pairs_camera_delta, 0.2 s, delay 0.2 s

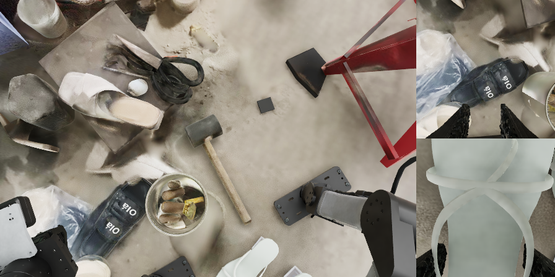R 179 372 683, 2 12 99, -68 -72 11, 64. L -248 157 462, -16 -23 96, 92 -39 6, 27. Camera 782, 0 -17 -99

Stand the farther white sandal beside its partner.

R: position x=-3 y=+12 z=+5 rotation rx=-1.7 ry=-1.8 rz=-0.2 grip=-40 | L: position x=+0 y=+0 z=+0 rotation rx=+0.0 ry=+0.0 rz=+0.1 grip=+1
